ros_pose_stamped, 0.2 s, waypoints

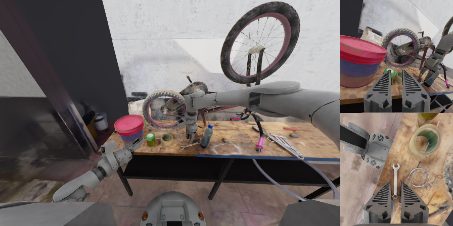R 421 -128 75, 2 -5 -100, 94 33 0, 34. L 326 216 169, 89 -42 -16, -33 -86 39, 40. Base. Camera -113 25 627, 86 0 -51, 0 -100 0
right_pose: {position: {x: 0.4206, y: -0.1283, z: 0.0750}, orientation: {x: 0.578, y: 0.816, z: -0.015, w: 0.025}}
right_gripper: {position: 0.0345}
left_pose: {position: {x: 0.3256, y: 0.2156, z: 0.1687}, orientation: {x: 0.762, y: -0.012, z: 0.590, w: 0.267}}
left_gripper: {position: 0.0396}
base: {forward: 0.0000, left: 0.0000, turn_left: 0.000}

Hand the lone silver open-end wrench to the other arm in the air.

right_pose: {position: {x: 0.4206, y: -0.1277, z: 0.0563}, orientation: {x: 0.578, y: 0.816, z: -0.014, w: 0.023}}
right_gripper: {position: 0.0343}
left_pose: {position: {x: 0.3256, y: 0.2156, z: 0.1686}, orientation: {x: 0.767, y: -0.013, z: 0.586, w: 0.263}}
left_gripper: {position: 0.0398}
base: {forward: -0.0004, left: 0.0000, turn_left: 0.000}
